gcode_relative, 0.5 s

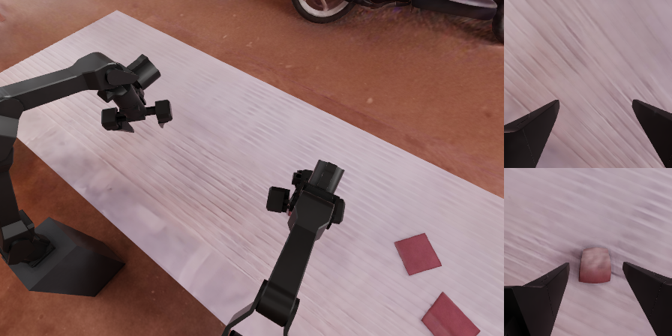R 520 -209 59, 42 20 -89, 42 -91 -1, 66. L 436 304 98, 11 13 -98, 74 -67 -1, 85. Camera 228 -252 698, 41 30 -86, 59 -81 0

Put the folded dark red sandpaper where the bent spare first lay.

T1 G91 G1 X-33.0 Y-15.4 Z32.4 A0.2 B-0.3 C0.0 S85.6
T2 G91 G1 X0.0 Y0.0 Z0.0 A0.0 B0.0 C0.0 S86.0
